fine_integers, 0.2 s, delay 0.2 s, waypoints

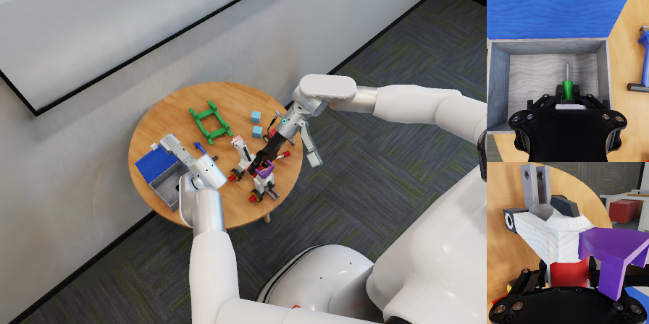R 467 21 81, -2 71 -70, -1 70 71, 40. L 594 200 31, 52 4 -85, 9 -100 0, 13. Camera 134 358 932, 38 -33 -86, -64 -77 0
46655,2108,8091,290,-28884,-12083,3997,59433,20015,3051,-29998,-1290,-8454,1319

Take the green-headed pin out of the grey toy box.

46604,2126,8062,307,-28887,-12052,0,57017,19372,8668,-30280,609,-8677,0
